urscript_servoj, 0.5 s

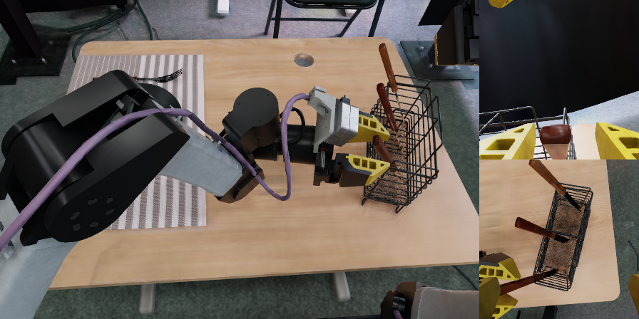R joints -23 77 97 -84 -9 -17, 262 -343 307, 46 -2 -89, -7 -100 -1, 94. L joints -53 133 73 76 51 -3, 226 -252 176, -26 -95 16, -96 24 -15, 42. Camera -29 -25 558, 55 -6 -83, -7 -100 3
servoj([-0.4016, 1.3420, 1.6906, -1.4614, -0.1598, -0.2942]) # right
rq_move(0) # right
servoj([-0.9178, 2.3263, 1.2669, 1.3251, 0.8986, -0.0580]) # left
rq_move(140) # left

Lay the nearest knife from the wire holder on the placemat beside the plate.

servoj([-0.9186, 2.3294, 1.2668, 1.2947, 0.8691, -0.0352]) # left
rq_move(174) # left
